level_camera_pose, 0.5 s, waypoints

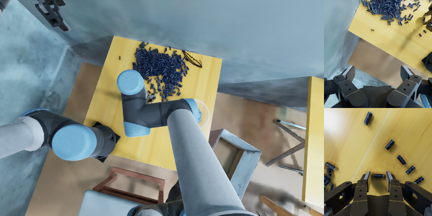R -97 696 163, 0 100 0, -96 0 -28, 29. L -296 379 359, -2 100 1, 28 1 -96, 85. Camera 719, -1 98 20, 100 1 0
R476674291500600500404500472029 L426595340498600501528501404085

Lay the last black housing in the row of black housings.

R476671290500600500405500469000
